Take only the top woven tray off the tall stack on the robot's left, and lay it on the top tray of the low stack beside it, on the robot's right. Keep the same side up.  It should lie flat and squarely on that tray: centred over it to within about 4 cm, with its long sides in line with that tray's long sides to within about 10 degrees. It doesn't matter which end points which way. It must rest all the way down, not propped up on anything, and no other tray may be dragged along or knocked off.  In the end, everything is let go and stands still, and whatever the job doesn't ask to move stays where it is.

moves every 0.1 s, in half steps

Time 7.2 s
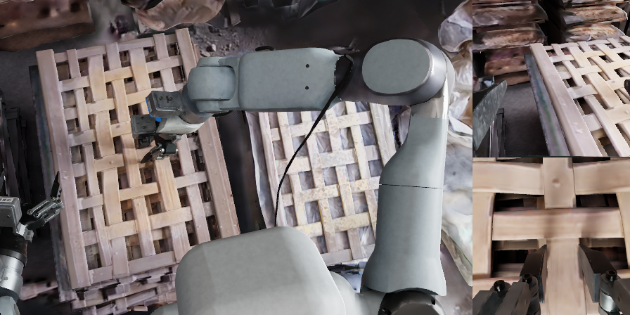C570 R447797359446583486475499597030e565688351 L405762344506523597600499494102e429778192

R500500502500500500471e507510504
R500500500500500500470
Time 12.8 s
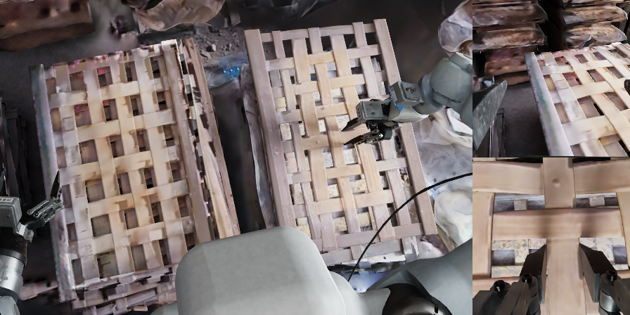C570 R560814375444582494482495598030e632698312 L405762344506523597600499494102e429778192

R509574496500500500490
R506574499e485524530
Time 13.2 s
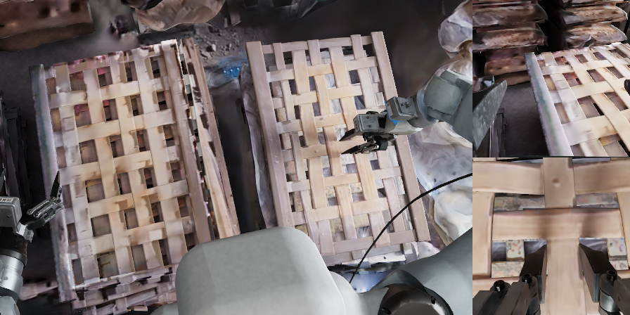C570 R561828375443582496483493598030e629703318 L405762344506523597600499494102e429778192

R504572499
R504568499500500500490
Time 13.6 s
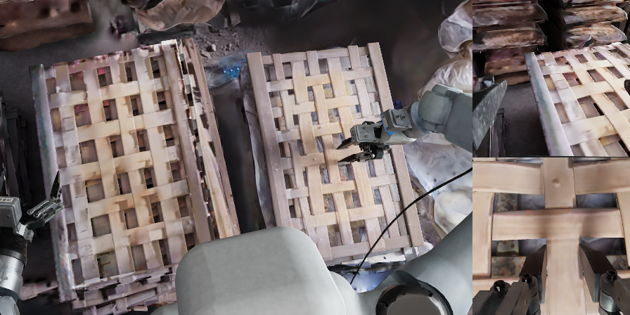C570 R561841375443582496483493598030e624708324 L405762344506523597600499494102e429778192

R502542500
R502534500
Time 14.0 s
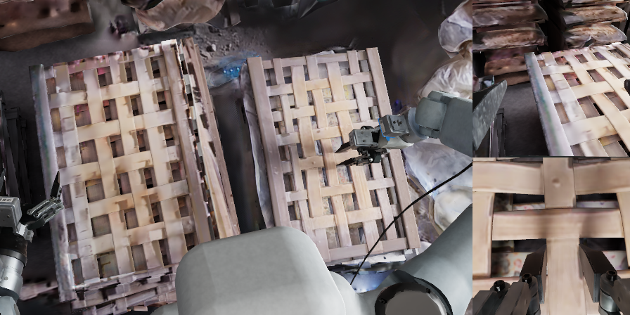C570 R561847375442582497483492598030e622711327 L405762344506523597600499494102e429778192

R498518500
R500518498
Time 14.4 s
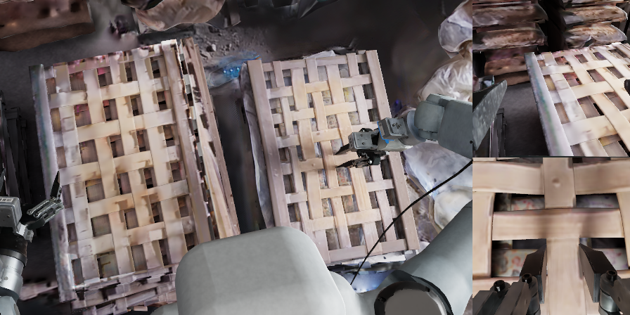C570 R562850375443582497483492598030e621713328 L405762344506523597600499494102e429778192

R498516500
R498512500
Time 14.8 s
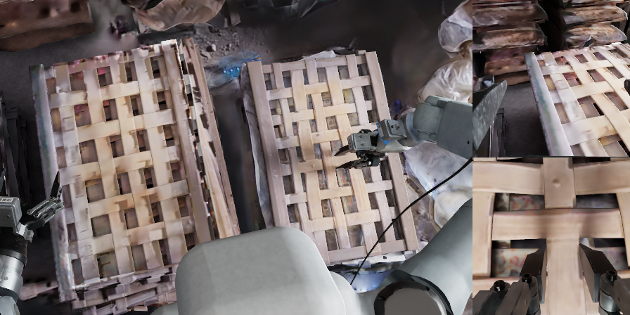C570 R561852375442582497483492598030e620714329 L405762344506523597600499494102e429778192

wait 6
R500504500500500500514
R500506500500500500513
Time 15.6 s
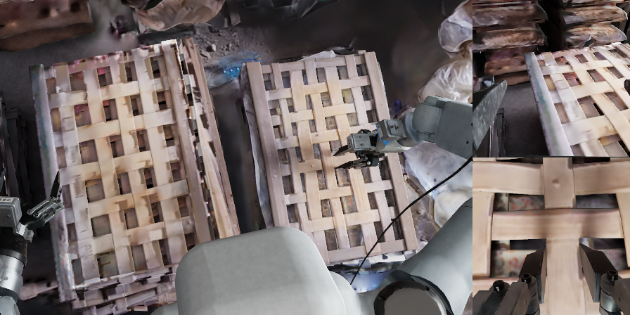C570 R561852375442581497483491598035e620714330 L405762344506523597600499494102e429778192

R502504500500500498519
R505504497498500498511
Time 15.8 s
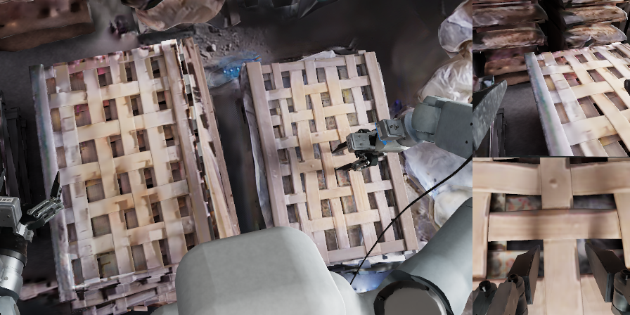C570 R561852376442582497483491598046e620715330 L405762344506523597600499494102e429778192

R513488497498500500506
R523474497
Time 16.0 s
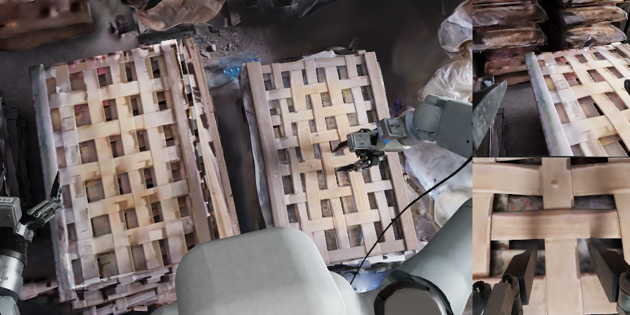C570 R562850376442581497483492598049e621714329 L405762344506523597600499494102e429778192

R539454500500500498511
R544442495500500498511
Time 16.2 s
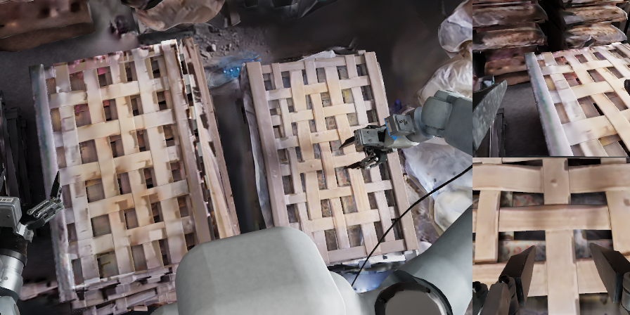C570 R566845376442582497483491598055e624711325 L405762344506523597600499494102e429778192

R549426498500500500540
R551418499498500500540
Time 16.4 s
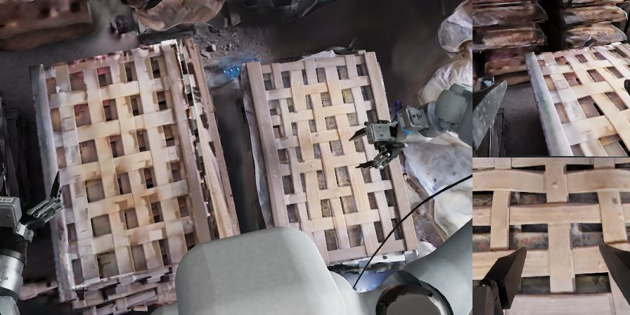C570 R571837376442582496482492598079e628707320 L405762344506523597600499494102e429778192

R547428502500500500531
R536442502500500500513
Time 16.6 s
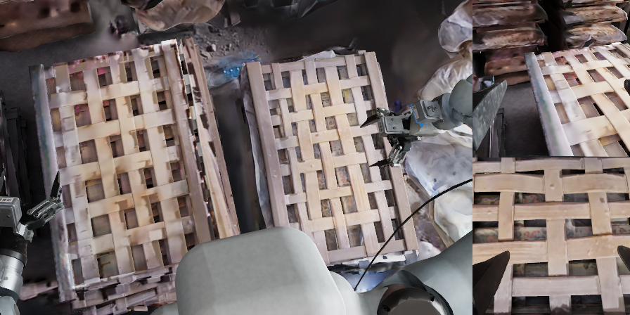C570 R575830376442581497483492598099e631705315 L405762344506523597600499494102e429778192

R520472494
R507494497
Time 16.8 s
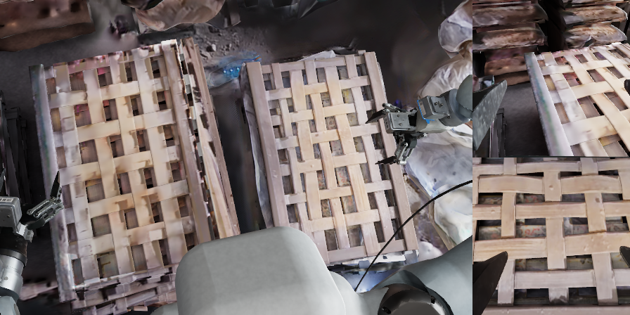C570 R577827377442581497483491598101e632704313 L405762344506523597600499494102e429778192

R502504492
R504504493
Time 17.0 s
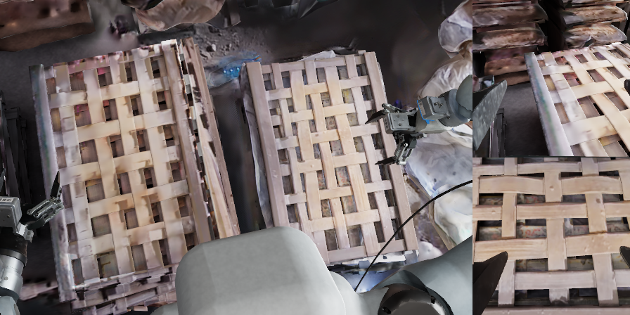C570 R576827377442581497483491598101e632704313 L405762344506523597600499494102e429778192

R504504493
R504504493
R503502495
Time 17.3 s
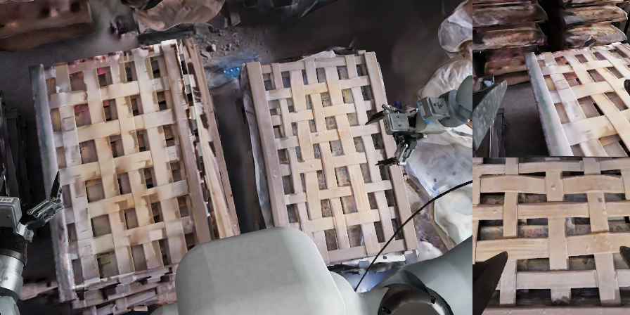C570 R577827376442582497483492598101e632704313 L405762344506523597600499494102e429778192

R503502497
hold
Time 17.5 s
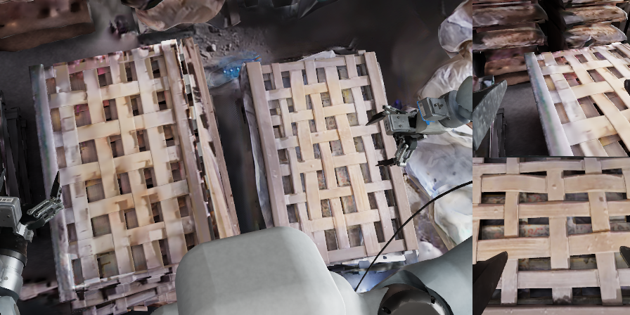C570 R577828376442582496483492598101e632704313 L405762344506523597600499494102e429778192

hold
hold
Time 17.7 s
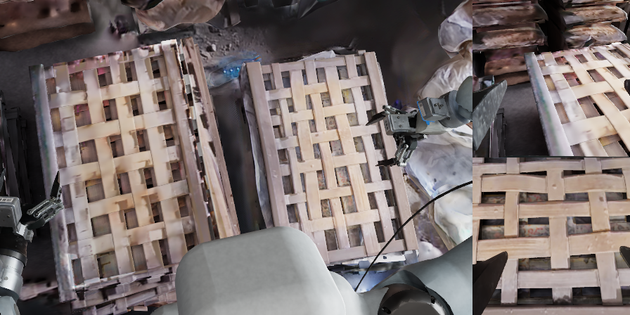C570 R577828376442582496483492598101e632704313 L405762344506523597600499494102e429778192

hold
hold
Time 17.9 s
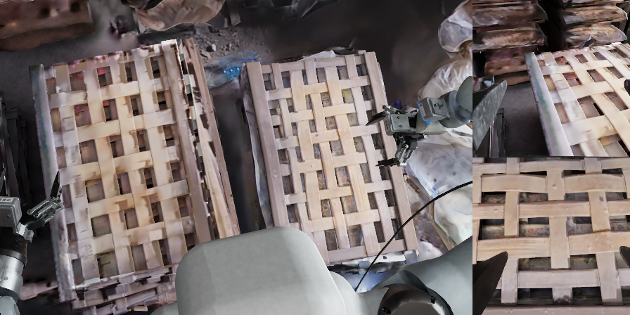C570 R577828376442582496483492598101e632704313 L405762344506523597600499494102e429778192

hold
hold
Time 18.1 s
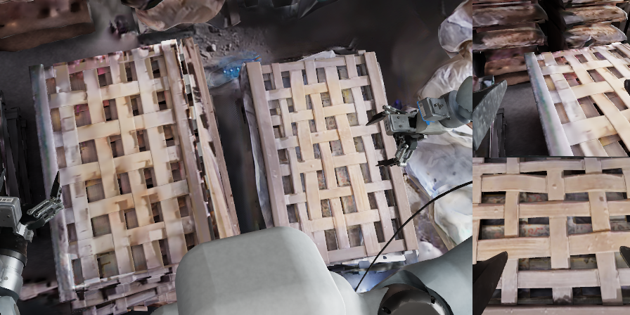C570 R577828376442582496483492598101e632704313 L405762344506523597600499494102e429778192

hold
hold
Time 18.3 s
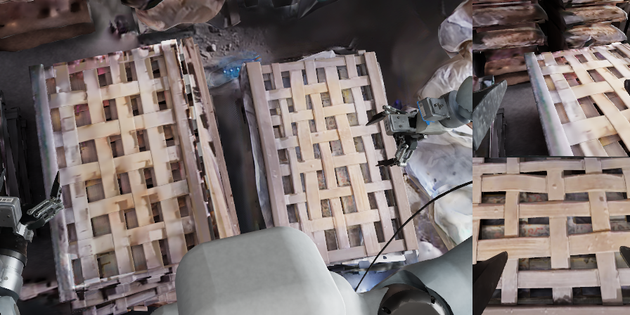C570 R577828376442582496483492598101e632704313 L405762344506523597600499494102e429778192

hold
hold
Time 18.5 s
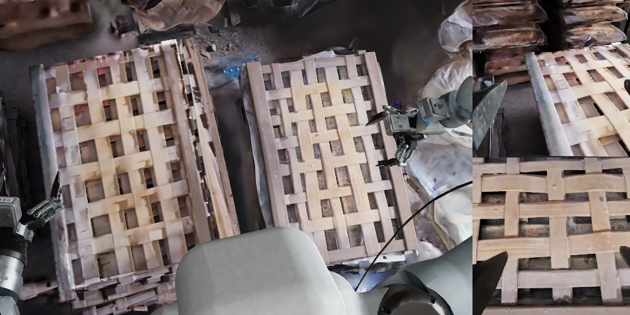C570 R577828376442582496483492598101e632704313 L405762344506523597600499494102e429778192

done
